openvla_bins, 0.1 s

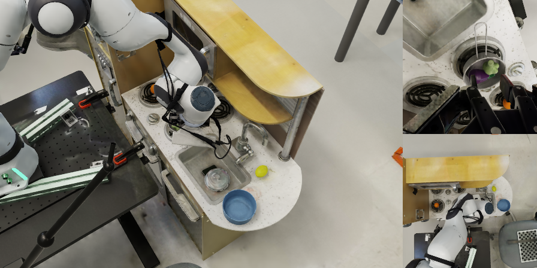R -54 -33 1411, -17 18 97, -98 -10 -16, 37. Camera 1363, 0 -54 -84

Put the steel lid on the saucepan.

131 133 129 123 131 138 108
